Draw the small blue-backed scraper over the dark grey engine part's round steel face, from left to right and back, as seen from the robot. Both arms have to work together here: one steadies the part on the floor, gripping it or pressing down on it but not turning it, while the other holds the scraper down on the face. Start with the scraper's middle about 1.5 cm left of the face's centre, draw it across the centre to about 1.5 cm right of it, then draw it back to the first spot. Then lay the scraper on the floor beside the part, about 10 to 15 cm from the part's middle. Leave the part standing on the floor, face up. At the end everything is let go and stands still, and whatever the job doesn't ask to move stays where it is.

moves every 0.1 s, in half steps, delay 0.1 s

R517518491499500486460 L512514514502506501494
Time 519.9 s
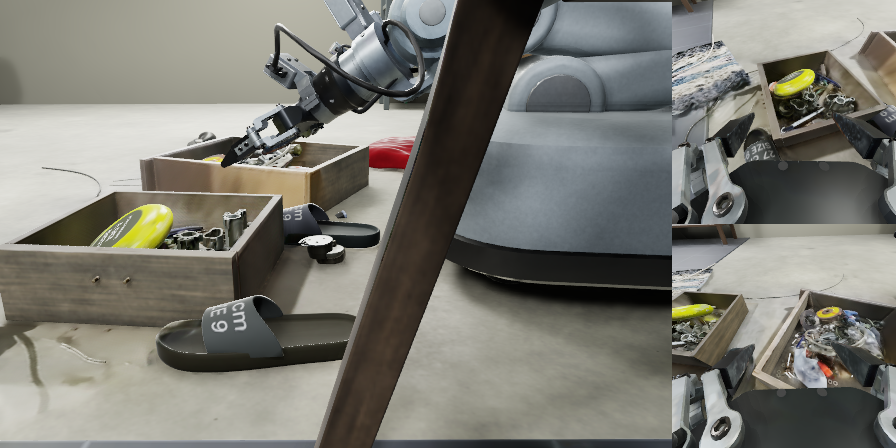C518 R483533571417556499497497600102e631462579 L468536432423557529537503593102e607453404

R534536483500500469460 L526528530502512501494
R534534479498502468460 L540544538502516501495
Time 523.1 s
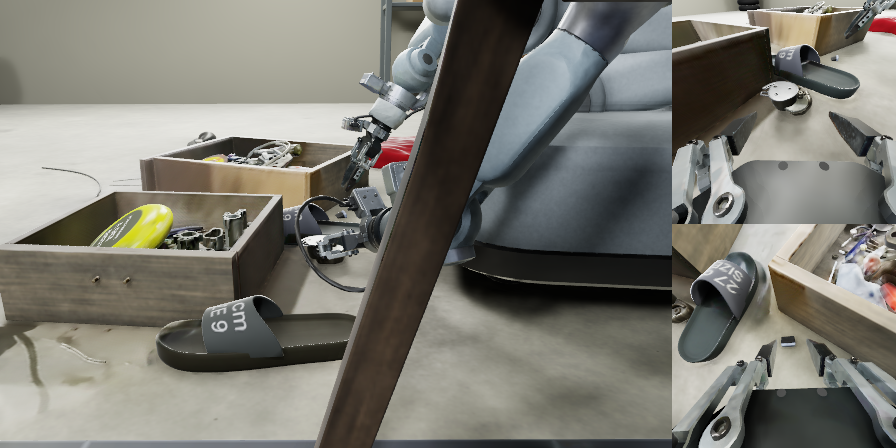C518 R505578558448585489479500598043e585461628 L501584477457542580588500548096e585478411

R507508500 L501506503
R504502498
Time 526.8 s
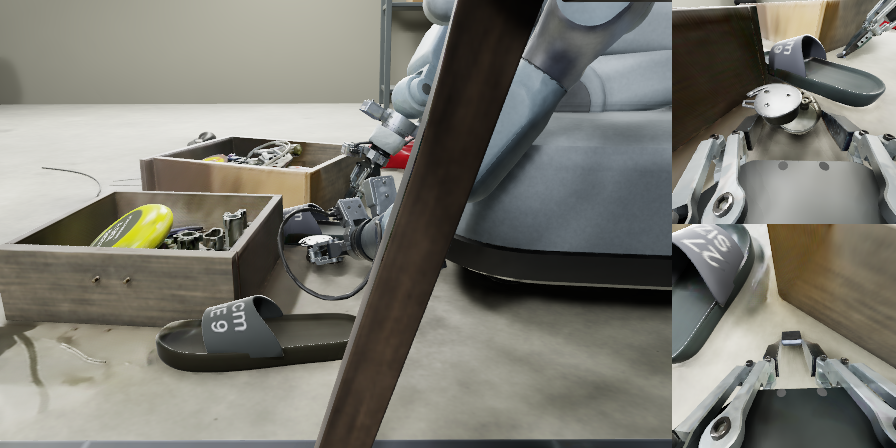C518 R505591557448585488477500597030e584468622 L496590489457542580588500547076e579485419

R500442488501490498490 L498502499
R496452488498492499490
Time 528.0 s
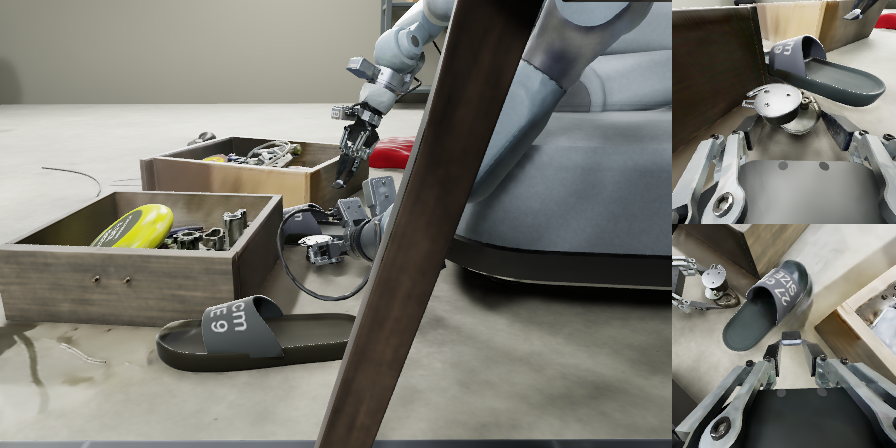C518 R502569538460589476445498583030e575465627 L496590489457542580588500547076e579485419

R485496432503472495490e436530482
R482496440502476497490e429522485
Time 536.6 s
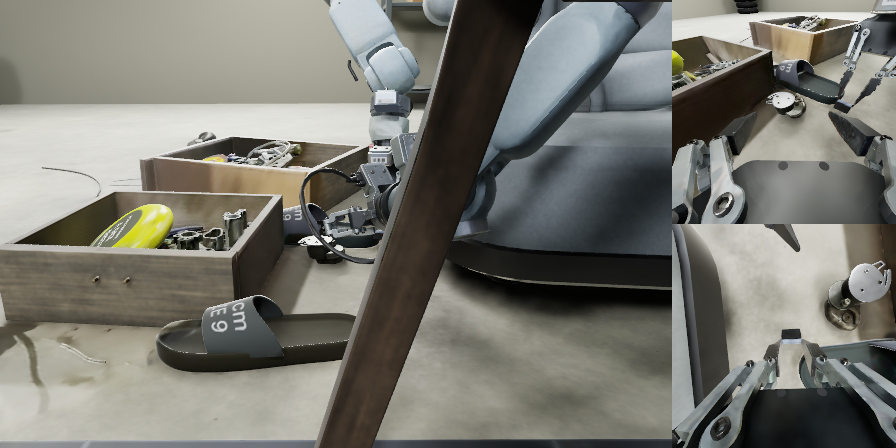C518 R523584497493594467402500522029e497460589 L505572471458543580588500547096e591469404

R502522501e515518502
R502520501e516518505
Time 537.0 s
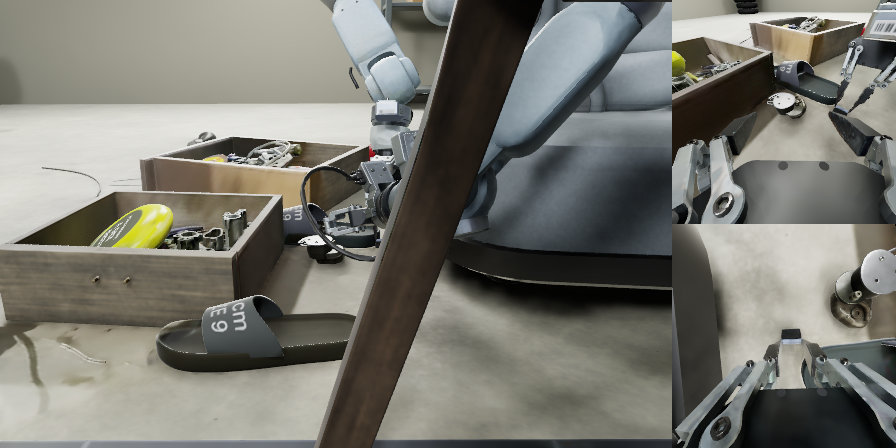C518 R523588497493594467402500522029e499462589 L505572471457543580588500547096e592469404

R501516498 L502500504
R501514498
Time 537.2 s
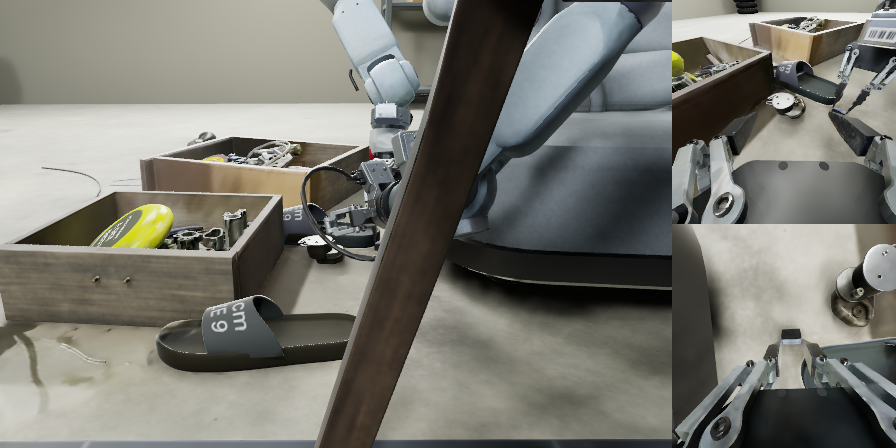C518 R523590497493594467402500522029e500463588 L505572471458543580588500547096e592469404

R503508499
R503504499
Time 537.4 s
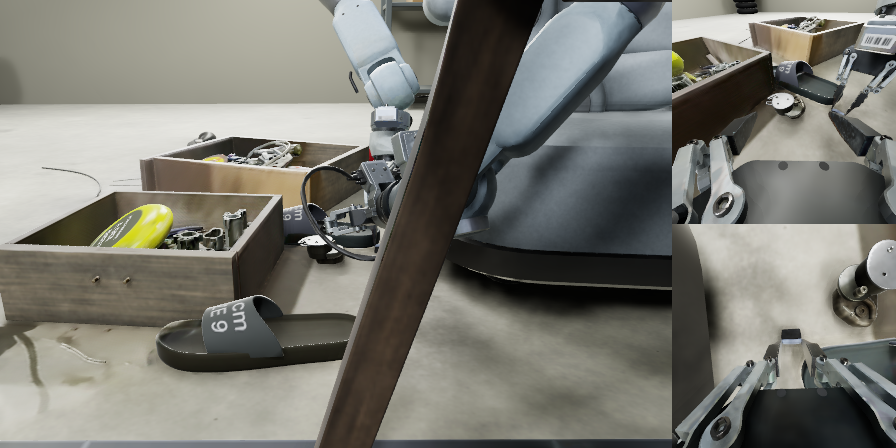C518 R522590497493594467402500522029e500463588 L505572471458543580588500547096e592469404

R504502498
hold
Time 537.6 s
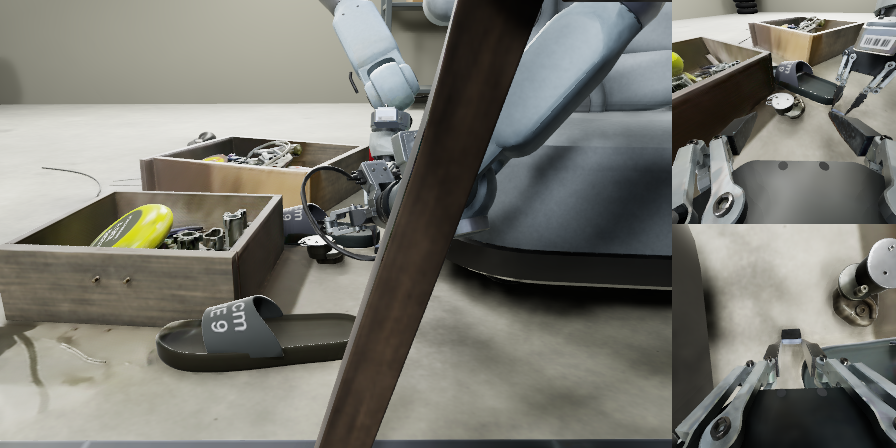C518 R523591497493594467402500522029e500463588 L505572471458543580588500547096e592469405

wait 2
R501500498499500502518
R500500500499500502517
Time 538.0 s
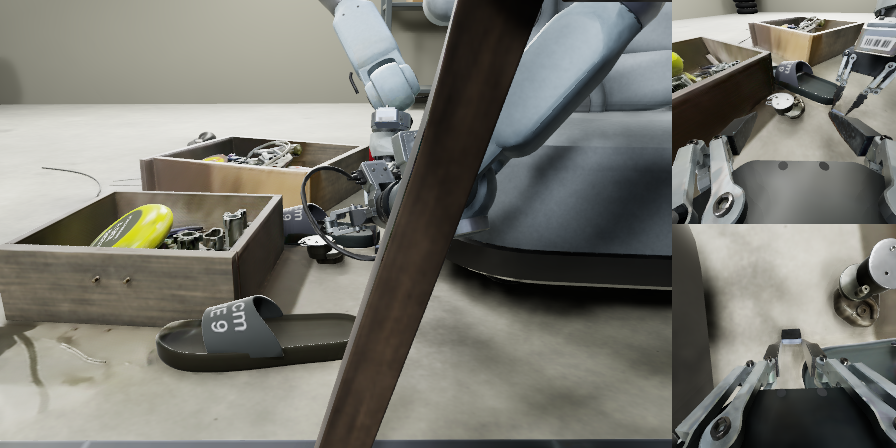C518 R523591497493594467402500522031e500464588 L505572471458543580588500547096e592469405

R502500501500500500514
hold
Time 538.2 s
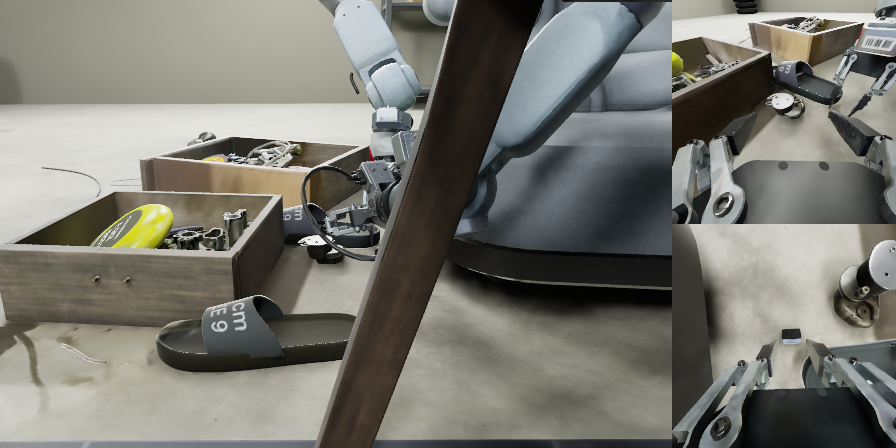C518 R523591497492594466402500522044e500464588 L505572471458543580588500547096e592469405

hold
hold
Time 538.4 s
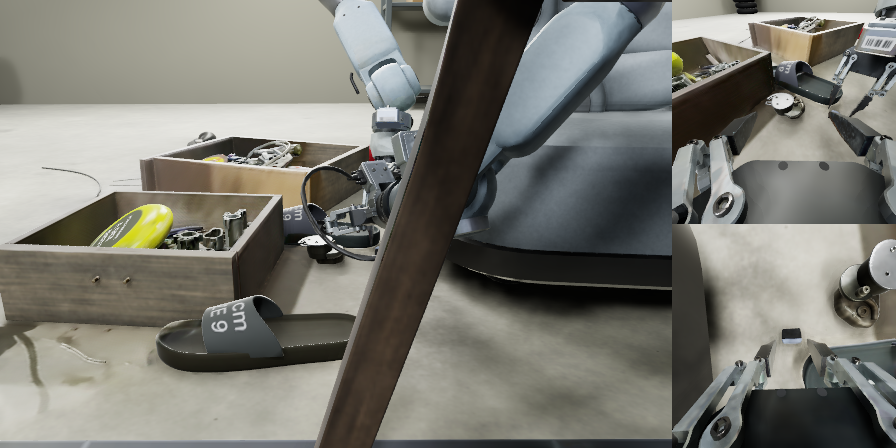C518 R523591497492594467402500522045e500463588 L505572471458543580588500547096e592469405

hold
R497478501
R496458502
R488432500
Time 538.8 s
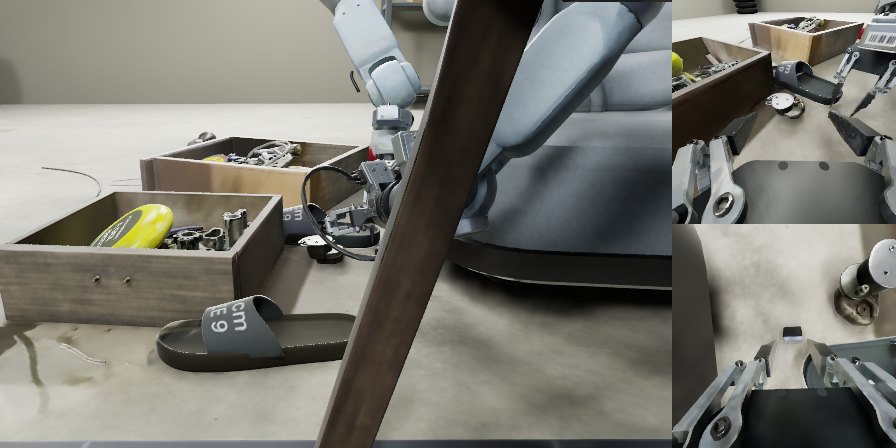C518 R523587498493594467402500522045e499462590 L505572471458543580588500547096e592469405

R488420500
R489424498
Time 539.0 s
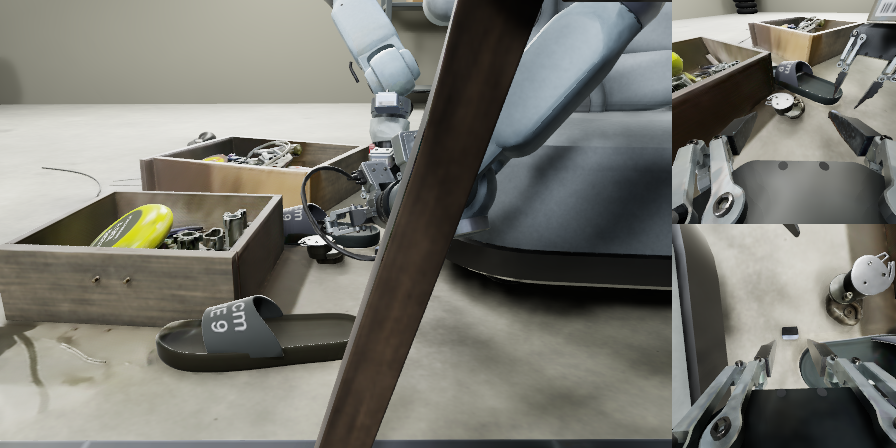C518 R522580499493594467402500522045e498458592 L505572471458543580588500547096e592469405

R490436497
R494464499
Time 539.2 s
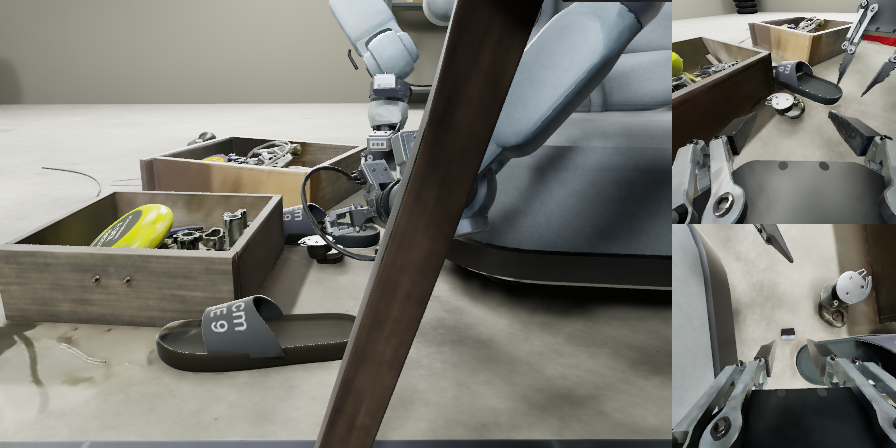C518 R522574499493594467402500522045e497455595 L505572471458543580588500547096e592469405

R495484497
R496498500e494494494
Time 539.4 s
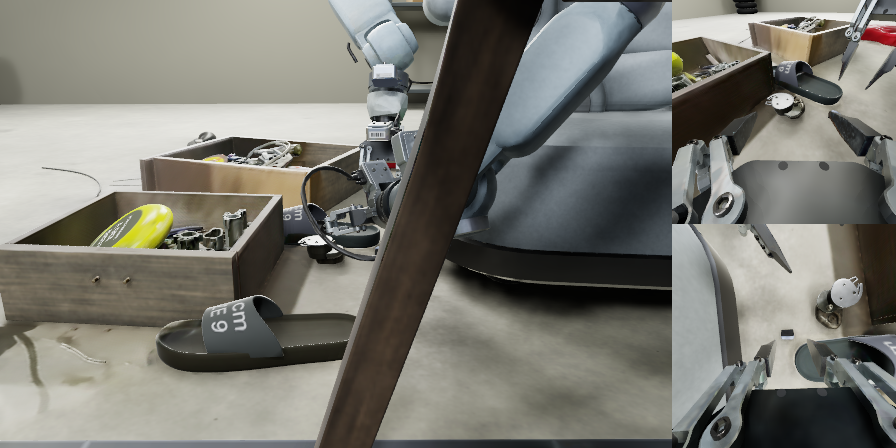C518 R522572499493594467402500522045e496454595 L505572471458543580588500547096e592469405

R496498500e492494493
R496500500
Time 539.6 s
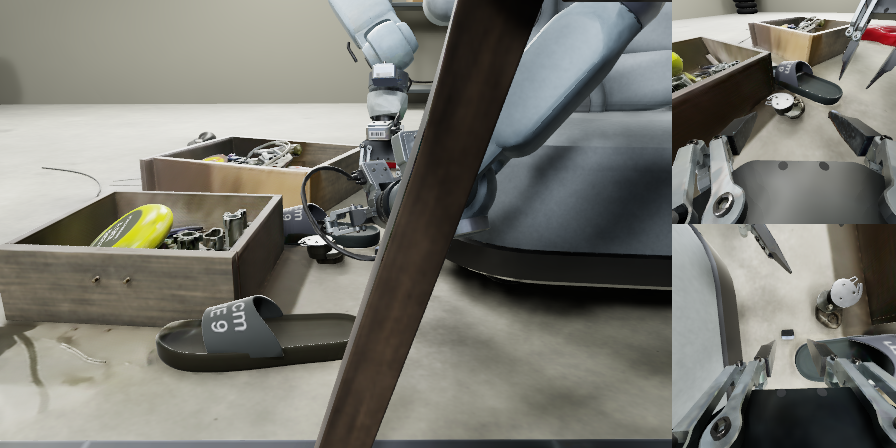C518 R521572498493594467402500522045e496454595 L505572471458543580588500547096e592469405

hold
hold
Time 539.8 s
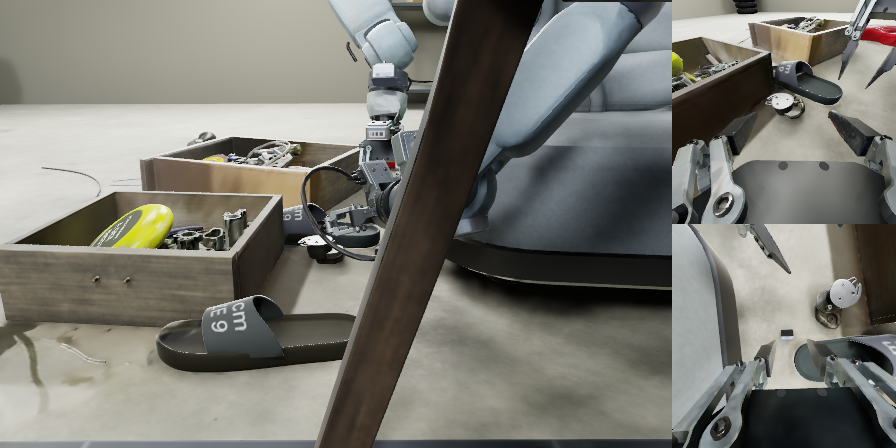C518 R521572499493594467402500522045e496453595 L505572471458543580588500547096e592469405

hold
hold
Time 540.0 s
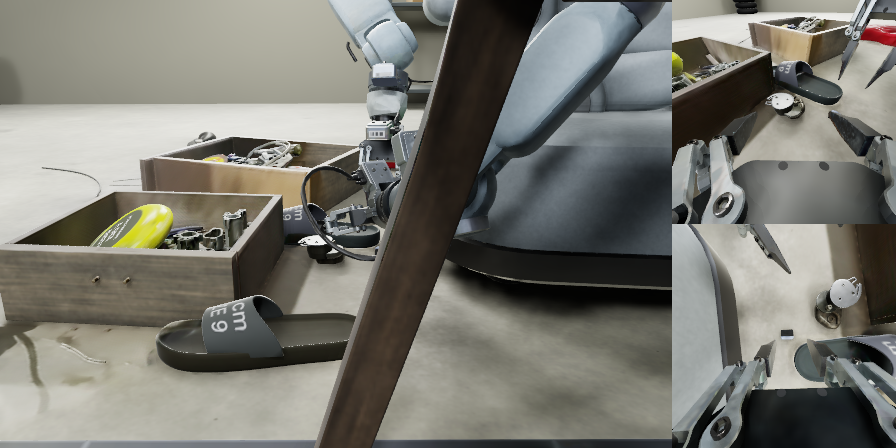C518 R521572498493594467402500522045e496453595 L505572471458543580588500547096e592469405

hold
hold
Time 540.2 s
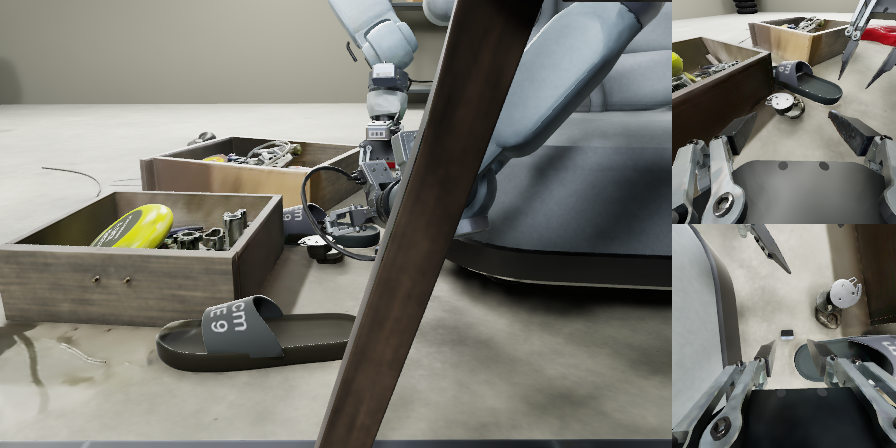C518 R521572498493594467402500522045e496453595 L505572471458543580588500547096e592469405

hold
hold
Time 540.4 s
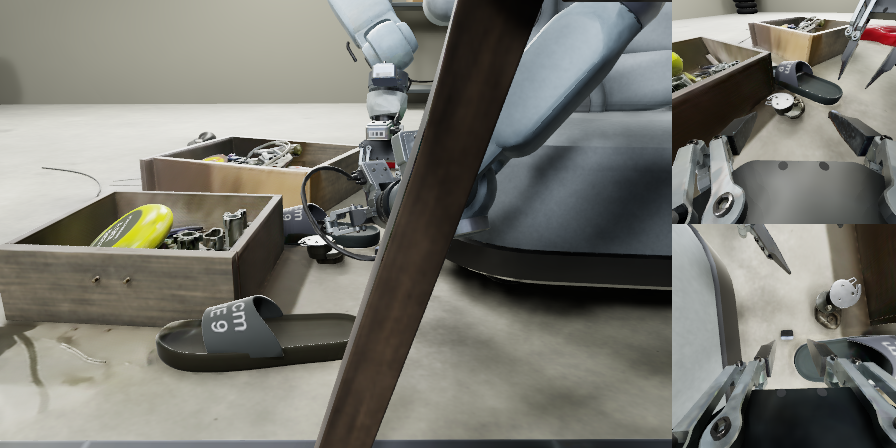C518 R521572498493594467402500522045e496453595 L505572471458543580588500547096e592469405

hold
hold
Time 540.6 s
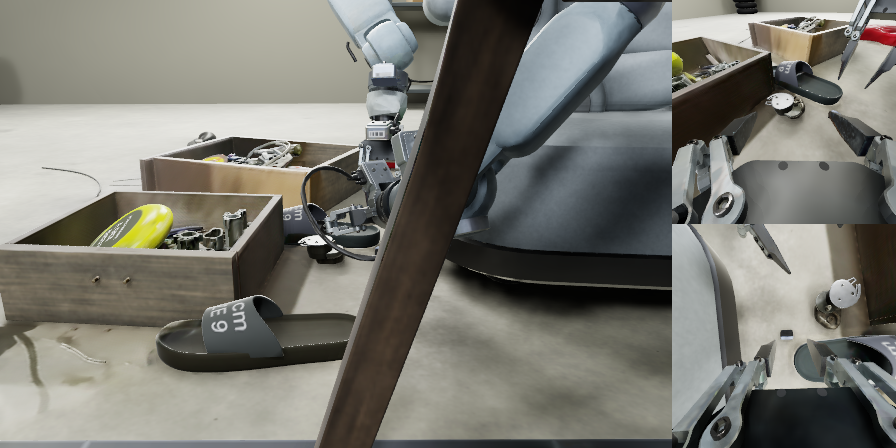C518 R521572498493594467402500522045e496453595 L505572471458543580588500547096e592469405

hold
hold
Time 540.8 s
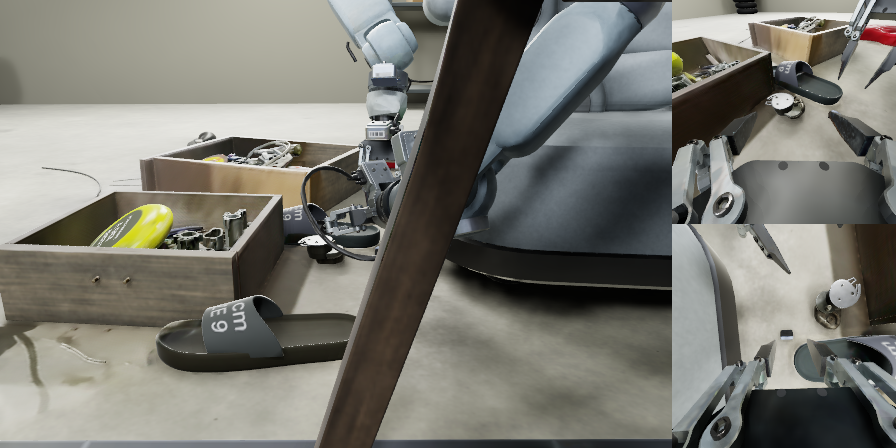C518 R521572498493594467402500522045e496453595 L505572471458543580588500547096e592469405

done
